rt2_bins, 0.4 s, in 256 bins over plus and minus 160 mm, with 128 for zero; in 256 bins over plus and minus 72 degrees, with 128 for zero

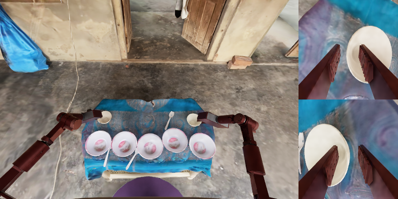R 576 -358 52, 43 28 -86, -17 -91 -38, 29. L 599 346 56, 49 -22 -84, 14 -93 33, 28. Base. Camera 105 -1 904, 61 -1 -79, 0 -100 1

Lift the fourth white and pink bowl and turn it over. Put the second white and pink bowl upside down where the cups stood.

0 128 127 131 128 127 128 177 125 127 129 128 129 128 178 128 128 128
